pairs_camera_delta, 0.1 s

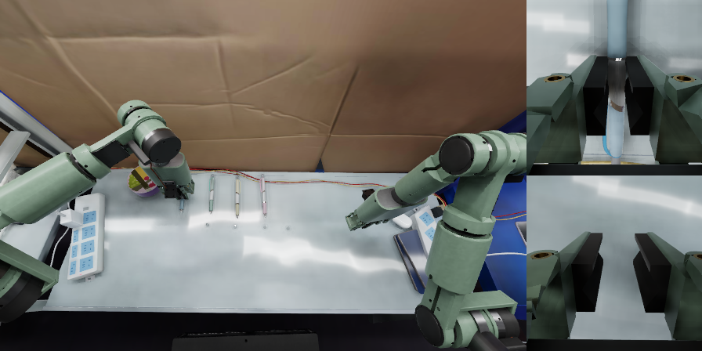R 251 128 586, -3 47 88, 98 -15 11, 20. L -245 57 677, -8 48 87, -99 2 -10, 10. Camera 654, 2 -47 -88

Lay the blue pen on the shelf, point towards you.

R: position x=+0 y=+0 z=+0 rotation rx=+0.0 ry=+0.0 rz=+0.1 grip=+2 | L: position x=+0 y=+1 z=+2 rotation rx=-0.1 ry=+0.1 rz=+0.1 grip=-10
